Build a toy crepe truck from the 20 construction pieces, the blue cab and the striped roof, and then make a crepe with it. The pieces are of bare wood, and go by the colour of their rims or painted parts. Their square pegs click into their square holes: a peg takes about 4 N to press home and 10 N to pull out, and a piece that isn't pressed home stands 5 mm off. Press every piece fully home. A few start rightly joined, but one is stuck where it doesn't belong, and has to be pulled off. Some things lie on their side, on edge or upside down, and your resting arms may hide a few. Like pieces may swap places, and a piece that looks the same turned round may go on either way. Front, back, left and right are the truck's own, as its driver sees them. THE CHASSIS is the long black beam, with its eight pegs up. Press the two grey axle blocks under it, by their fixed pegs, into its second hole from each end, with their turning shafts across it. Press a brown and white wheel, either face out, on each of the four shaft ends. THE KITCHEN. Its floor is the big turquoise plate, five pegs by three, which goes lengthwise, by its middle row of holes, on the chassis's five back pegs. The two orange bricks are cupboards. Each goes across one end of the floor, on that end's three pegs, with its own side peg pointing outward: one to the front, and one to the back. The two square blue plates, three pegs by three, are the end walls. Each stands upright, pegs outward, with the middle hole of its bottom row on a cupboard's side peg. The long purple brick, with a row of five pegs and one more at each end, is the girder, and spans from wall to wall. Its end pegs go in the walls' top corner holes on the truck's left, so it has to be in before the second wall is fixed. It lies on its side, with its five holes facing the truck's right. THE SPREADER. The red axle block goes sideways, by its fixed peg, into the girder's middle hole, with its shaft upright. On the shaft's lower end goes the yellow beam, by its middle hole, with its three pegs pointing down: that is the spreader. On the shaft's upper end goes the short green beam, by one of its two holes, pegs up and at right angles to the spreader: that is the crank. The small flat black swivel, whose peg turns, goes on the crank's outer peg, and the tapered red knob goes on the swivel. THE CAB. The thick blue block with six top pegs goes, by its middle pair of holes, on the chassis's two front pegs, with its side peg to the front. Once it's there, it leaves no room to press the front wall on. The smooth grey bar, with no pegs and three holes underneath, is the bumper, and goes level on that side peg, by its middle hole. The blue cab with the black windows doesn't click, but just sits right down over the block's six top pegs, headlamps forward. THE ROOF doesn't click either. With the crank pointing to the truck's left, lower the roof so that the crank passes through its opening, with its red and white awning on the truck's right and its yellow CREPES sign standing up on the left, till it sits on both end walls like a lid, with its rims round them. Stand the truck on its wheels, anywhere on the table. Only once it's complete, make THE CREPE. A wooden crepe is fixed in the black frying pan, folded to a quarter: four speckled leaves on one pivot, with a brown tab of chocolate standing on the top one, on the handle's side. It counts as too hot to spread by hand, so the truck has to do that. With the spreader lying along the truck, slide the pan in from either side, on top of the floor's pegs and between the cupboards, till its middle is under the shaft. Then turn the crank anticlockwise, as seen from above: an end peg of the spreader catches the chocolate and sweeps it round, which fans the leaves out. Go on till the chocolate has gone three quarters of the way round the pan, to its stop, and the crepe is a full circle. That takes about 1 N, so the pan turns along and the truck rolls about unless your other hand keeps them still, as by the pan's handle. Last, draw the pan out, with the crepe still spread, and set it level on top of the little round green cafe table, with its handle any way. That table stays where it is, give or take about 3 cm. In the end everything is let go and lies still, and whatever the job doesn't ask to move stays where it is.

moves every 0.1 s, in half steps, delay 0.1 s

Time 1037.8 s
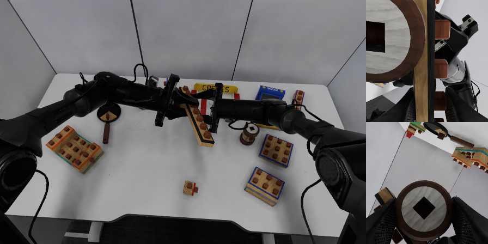C556 R503632352408528529487548414051 L510620340591540507536413535027

R511472511506504504490 L497534490486500505490
R511472513506504504490 L497536490486500505490
R509478509506502502490 L499530492488500505490
R508486505506500500490 L501524492490500503490
R508488505504500500490 L502518494492498501490
R506492504504500500490 L502514498494498500490
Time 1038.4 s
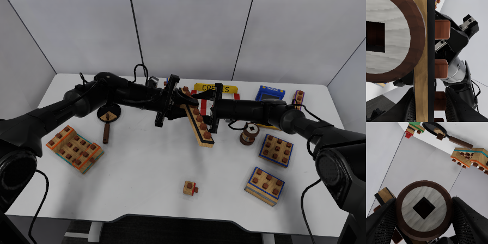C556 R503632351409528529488549414051 L510620340591540506536414536027

R506496502504498498490 L502508500
R506498500 L502504502498498498490
R504502498502498498490 L502498504
R504502500
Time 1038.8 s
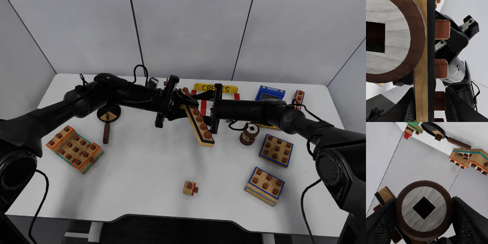C556 R503632351409529528489549414051 L510620340592540506535414537027

R504502500
R504502500
R504502500
R506502500
R504500500
R504500500
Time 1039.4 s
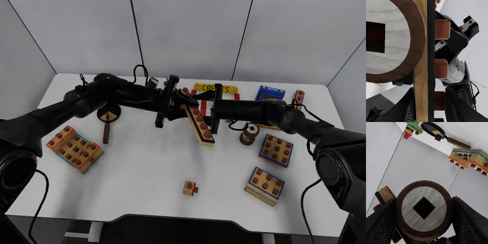C556 R503632351409529528489549414051 L510620340592540506534414538027

R504500500
hold
hold
hold
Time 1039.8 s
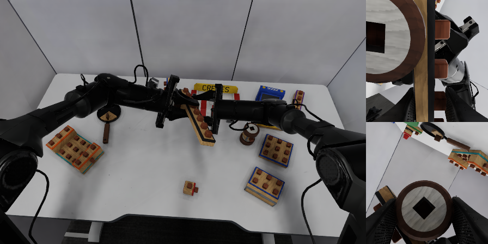C556 R503633351409529528489549414051 L510620340592539506534414539027

hold
hold
R500500500500500498517
R500500500500500498517
R500500502500500500515
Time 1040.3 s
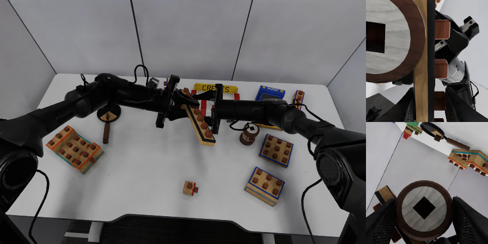C556 R503632351409529528490550414059 L510620340592539506534414539027

hold
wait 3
R506500498
R516498495
R527494492 L498502504504502500490
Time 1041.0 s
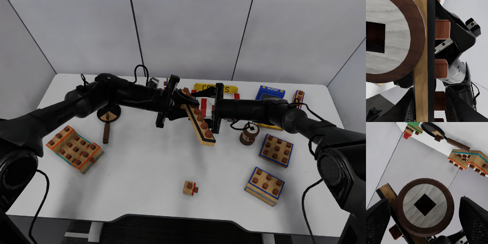C556 R504632351409529528490551414067 L510621340592539507534414538027

R537492487 L497504510506504502490
R547492482498500498500 L497506518508506503490
R554492478496500496500 L496508520508506503490
R568502477488506495500 L492512525512508505490
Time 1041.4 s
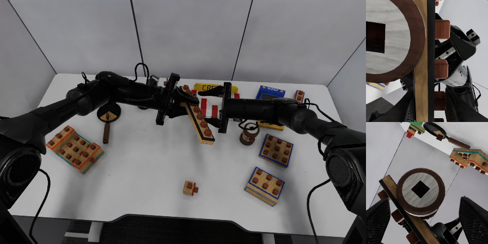C556 R510630350409529529489551414067 L510621343591540507535413535027

R579512478481512493500 L490516527515512507490
R585526482473518490500 L488518529515512507490
R585536484469522488500 L488520529515512507490
R561532487475518490500 L491516517510510505490
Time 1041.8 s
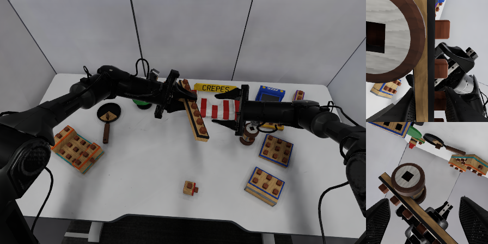C556 R523631347412535532485543411067 L509623348590542506539412526027

R562536491475520488500 L489518509508508503490
R570540493473524486500 L488522505506508504490
R560536494477520488500 L490518503504506502490
R566538493475522488500 L490520499
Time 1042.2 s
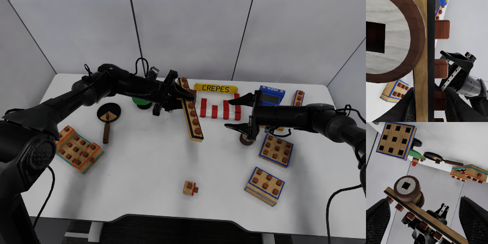C556 R533635346417543535478532408067 L507626351590544505542411520027

R572542493473524486500 L490520495
R560536494477520490500 L491516493
R566538493473522488500 L495512492
R571540491471524486500 L497506492
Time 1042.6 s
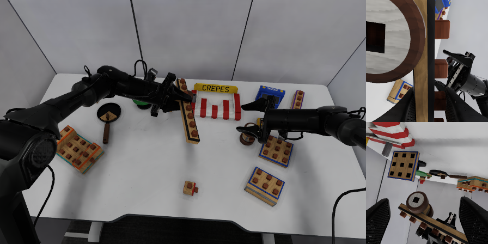C556 R543640344423552537470522407067 L506628351589544505543411518027

R560534492477522488500 L499504492
R562534493477522488500 L500502494
R558532494479520490500
R548528494481516491500
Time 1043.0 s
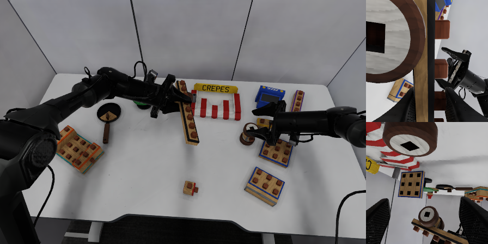C556 R552644343430561538462512409067 L505629351590544504543411519027

R544526499483516491500
R538526501487514491500
R534524503489512493500
R528528504489512493500
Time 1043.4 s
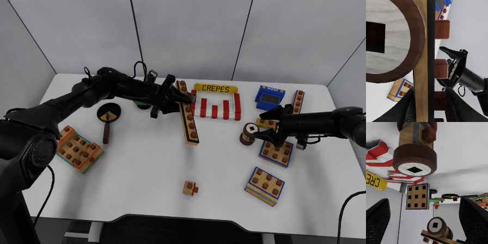C556 R558647342434566537456506410067 L505629350590544504543411519027

R521530506490510495500
R517532507492510495500
R515528507494508494500
R511528507494508494500
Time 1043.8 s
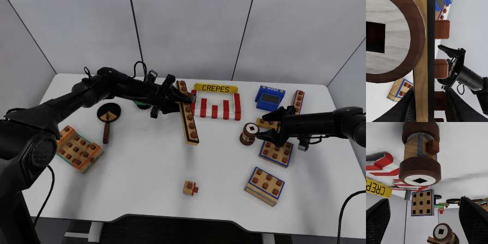C556 R560649342437568537453504412067 L505629350590544504543411519027

R507530508494506496500
R503530508494506496500
R500526506496504496500
R502520504498504496500
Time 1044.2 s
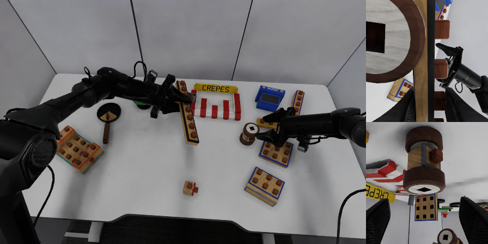C556 R561651343438569537451503413067 L505629350590544504543411519027

R502516504
R502514502
R502514502
R500514502
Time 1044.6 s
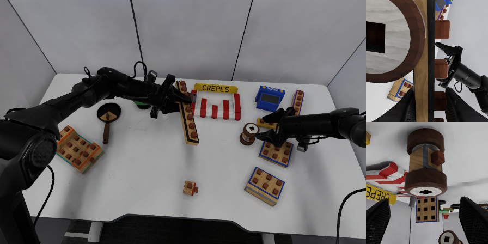C556 R561652343439570537450503413067 L505629350590544504543411519027

R500512500
R500508500
R500506498
R500504498
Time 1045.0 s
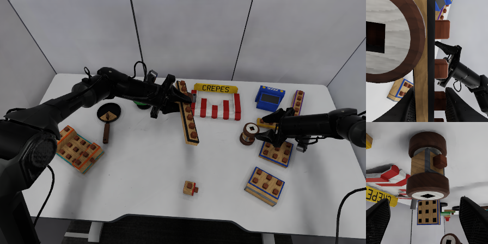C556 R561653344440571538450503414067 L505629350590544504543411519027

hold
hold
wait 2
R488512503500498502500
R481520507
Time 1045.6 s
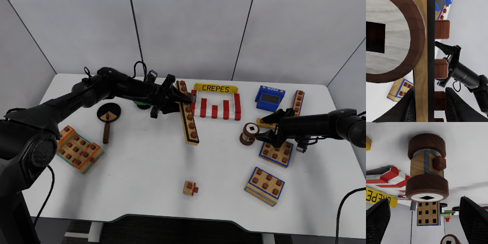C556 R561654344440571537450503414067 L505629350590544504543411519027

R477524510500496502500
R483518509
R487514509
R489510511
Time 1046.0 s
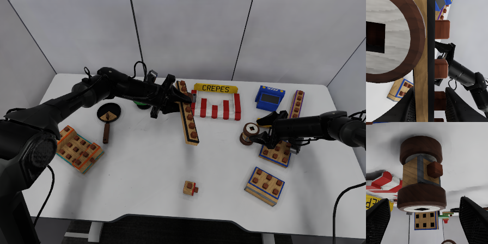C556 R558658344439570535450500413067 L505629350590544504543411519027

R489508513
R491508513
R491508513
R493506513
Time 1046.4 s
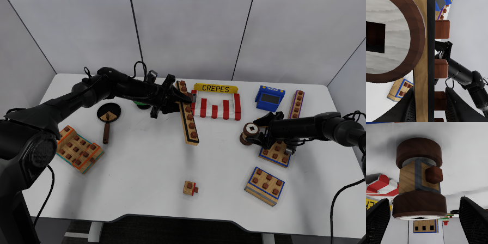C556 R556660345438571535451500413067 L505629350590544504543411519027

R495500512504498498460
R499496510504498498460
R501494510504498500460
R501494508504498500460
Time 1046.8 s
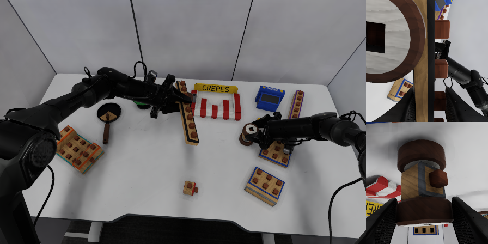C556 R555661346439571535451500413051 L505629350590544504543411519027

R501494508504498500460
R500494506504498500460
R500494506
R500494504
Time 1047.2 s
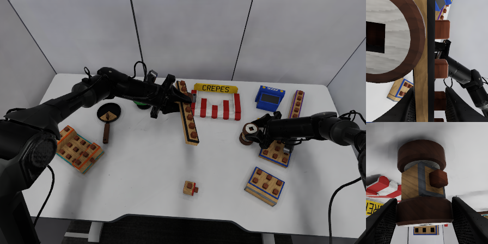C556 R555661346439571535451501413051 L505629350590544504543411519027

R500496502
hold
hold
hold
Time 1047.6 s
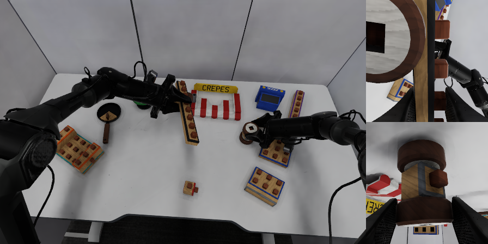C556 R555661347439570536451502413051 L505629350590544504543411519027

R498488498 L502494502
R500478500 L504486504500502502490
R502466500502498496490 L504486504
R502456500503496492490 L500490504
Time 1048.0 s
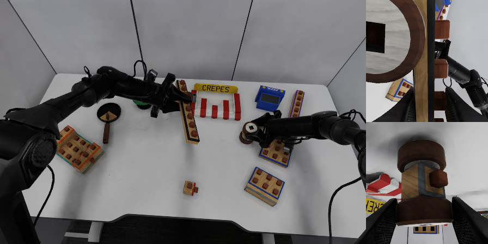C556 R555660347439570536451502413051 L506628351590544504542412520027

R506464500507494485490 L496506498
R510476501509492481490 L492518497
R514490503514488473490 L494518496
R521496508518488467490 L496514498
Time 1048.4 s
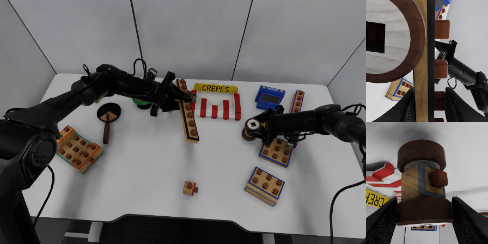C556 R556656347442573536455508411051 L505628351590544504543412520027

R523494514523486460490 L498506500
R525490516525484458490 L500506500
R519480519529482458490 L500506500
R515472519529480460490 L500504500
